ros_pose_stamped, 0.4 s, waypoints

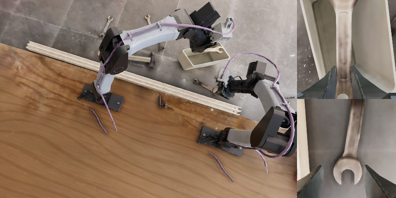R 230 -214 35, 0 67 -74, 100 0 0, 42. L 332 -64 167, 23 -59 -77, -93 -37 1, 15. Camera -110 22 920, 20 7 -98, 34 -94 0
right_pose: {position: {x: 0.2305, y: -0.2137, z: 0.0354}, orientation: {x: -0.661, y: -0.659, z: -0.255, w: 0.253}}
right_gripper: {position: 0.0419}
left_pose: {position: {x: 0.3317, y: -0.0645, z: 0.1668}, orientation: {x: 0.781, y: -0.525, z: 0.278, w: 0.193}}
left_gripper: {position: 0.0153}

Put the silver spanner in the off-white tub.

right_pose: {position: {x: 0.2304, y: -0.2099, z: 0.0369}, orientation: {x: -0.665, y: -0.645, z: -0.265, w: 0.269}}
right_gripper: {position: 0.0418}
left_pose: {position: {x: 0.3351, y: -0.0634, z: 0.1651}, orientation: {x: 0.791, y: -0.513, z: 0.278, w: 0.185}}
left_gripper: {position: 0.0000}
